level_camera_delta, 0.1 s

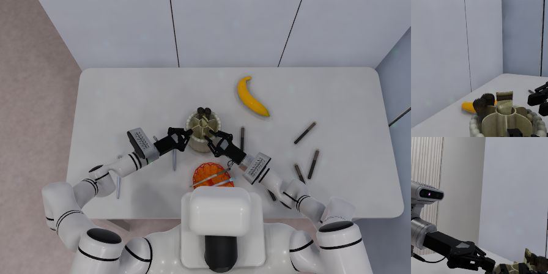R 14 1123 425, -79 -2 62, 61 -12 78, 20. L -52 1143 445, 79 24 56, 57 0 -82, 0. Camera 1269, 0 94 35, 100 0 0

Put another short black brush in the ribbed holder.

R531499487493503500500
